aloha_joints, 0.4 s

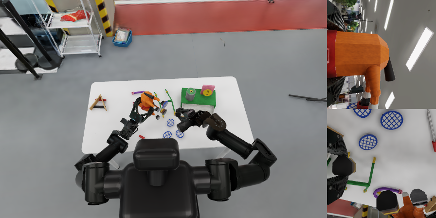R joints -24 -61 44 -125 28 15 45, 465 -132 153, 49 46 -74, 65 38 66, 35. L joints -21 32 -54 -79 36 -48 -2, 523 49 266, 71 -58 40, -63 -77 0, 72. Camera -96 -15 1280, 47 -2 -88, -3 -100 0
[-0.370, 0.565, -0.950, -1.373, 0.621, -0.838, -0.034, 0.76, -0.417, -1.064, 0.760, -2.175, 0.488, 0.259, 0.793, 0.37]

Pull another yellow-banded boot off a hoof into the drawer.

[-0.370, 0.565, -0.950, -1.373, 0.621, -0.838, -0.034, 0.32, -0.684, -0.880, 0.850, -1.907, 0.483, 0.274, 1.197, 0.00]
